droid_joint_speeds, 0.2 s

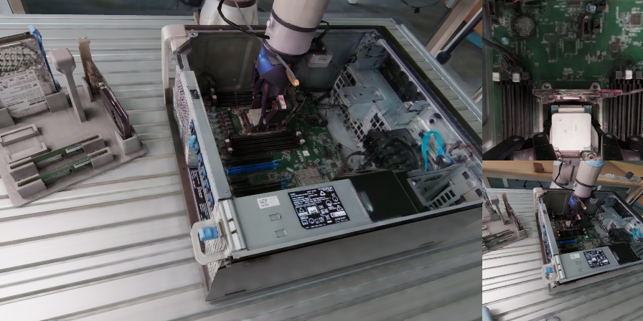R joints 63 -97 146 -141 -92 64, 334 -21 38, 0 0 -100, 100 0 0, 44. Camera 737 -264 497, -52 30 -80, 27 95 18

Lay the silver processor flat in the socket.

[0.00, 0.00, 0.00, -0.01, 0.00, 0.00, 0.35]
